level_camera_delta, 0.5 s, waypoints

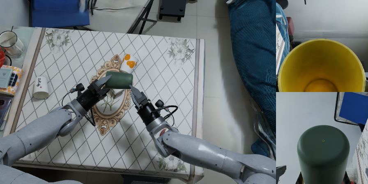R -25 884 326, -57 1 82, 1 100 0, 81. L -105 882 368, 74 -1 68, 0 -100 -1, 69. Camera 1095, 0 94 34, 100 0 0

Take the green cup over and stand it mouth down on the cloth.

R500500500500500500500 L509503484499500501489
